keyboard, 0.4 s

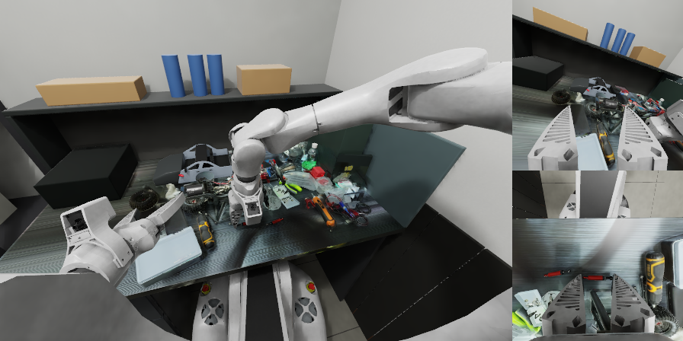R -31 529 425, -4 98 17, -97 1 -25, 69. L -251 363 344, -4 34 94, 94 -30 15, 119. Base. Camera 566, 0 59 81, 100 -1 0

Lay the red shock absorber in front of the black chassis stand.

R> a14 f18 e1 x4
